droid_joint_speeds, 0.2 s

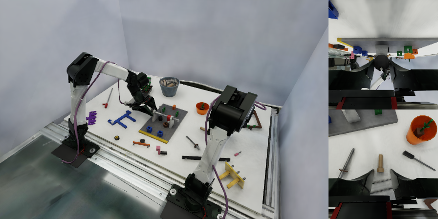R joints -11 115 73 -42 -54 -84, 386 -257 34, 21 79 -58, 97 -24 2, 53. L joints -19 110 73 -44 29 -110, 334 75 67, -1 -51 -86, 100 -1 -1, 46. Camera -290 -340 692, 68 37 -63, 47 -88 -1

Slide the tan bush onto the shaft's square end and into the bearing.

[-0.01, 0.01, 0.01, -0.01, -0.02, -0.04, 0.39, 0.00, 0.00, 0.00, 0.00, 0.00, 0.00, 0.99]
